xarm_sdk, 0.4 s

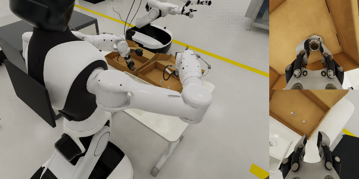R 528 -288 175, 46 25 -85, 47 -88 0, 33. L 584 130 24, 29 -18 -94, -52 -86 0, 34. Camera -307 -582 879, 57 44 -69, 61 -79 0
right.set_servo_cartesian([527.9, -288.1, 174.6, -179.9, -31.9, 28.2])
right.set_gripper_position(221)
left.set_servo_cartesian([584.0, 130.3, 24.4, 179.8, -20.0, -31.2])
left.set_gripper_position(226)

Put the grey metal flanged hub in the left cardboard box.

right.set_servo_cartesian([527.8, -288.0, 174.4, -179.9, -31.8, 28.1])
right.set_gripper_position(231)
left.set_servo_cartesian([584.7, 129.7, 27.6, 179.8, -20.1, -31.1])
left.set_gripper_position(439)
